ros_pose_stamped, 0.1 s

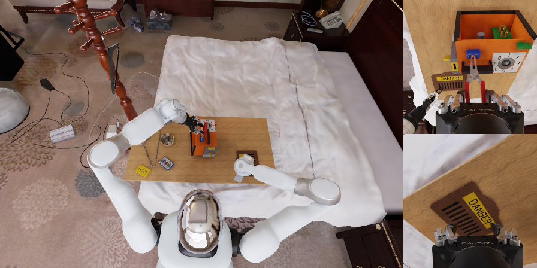R 475 -259 207, 45 -22 -86, 44 90 0, 69. L 575 21 405, 18 -59 -79, 98 16 11, 40. Camera -92 1 1411, 54 3 -84, 8 -100 2
right_pose: {position: {x: 0.4747, y: -0.2587, z: 0.2066}, orientation: {x: 0.216, y: 0.941, z: -0.058, w: 0.254}}
right_gripper: {position: 0.0692}
left_pose: {position: {x: 0.5746, y: 0.0212, z: 0.4053}, orientation: {x: 0.627, y: 0.708, z: -0.170, w: 0.276}}
left_gripper: {position: 0.0404}

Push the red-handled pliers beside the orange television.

right_pose: {position: {x: 0.4747, y: -0.2586, z: 0.2066}, orientation: {x: 0.215, y: 0.941, z: -0.058, w: 0.254}}
right_gripper: {position: 0.0702}
left_pose: {position: {x: 0.5732, y: 0.0202, z: 0.4440}, orientation: {x: 0.623, y: 0.711, z: -0.163, w: 0.283}}
left_gripper: {position: 0.0000}
